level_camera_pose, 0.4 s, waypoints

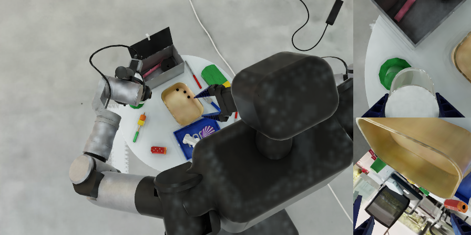R 89 1259 407, -82 57 5, 38 61 -69, 79. L -138 1237 455, 11 92 37, 98 -4 -21, 50. Camera 1377, 0 96 28, 100 0 0
R522815352418557505538561431079 L466809364511592537598496479050

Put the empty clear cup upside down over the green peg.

R525816353423563509551569449080 L459819367508594533598498480008
